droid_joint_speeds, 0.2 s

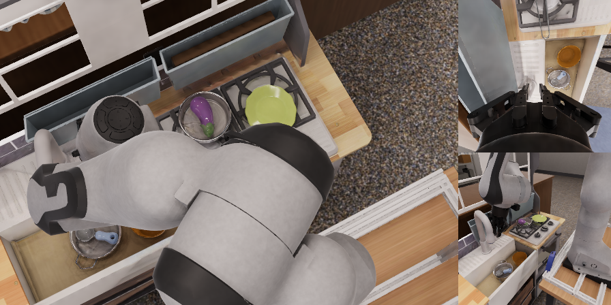R joints 8 0 20 -160 46 174 30, 392 158 93, 21 19 -96, -98 5 -20, 24. Camera -61 124 1433, 26 -13 -96, -46 -89 0

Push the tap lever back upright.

[0.00, 0.01, -0.01, 0.01, -0.02, 0.00, 0.01, 0.71]
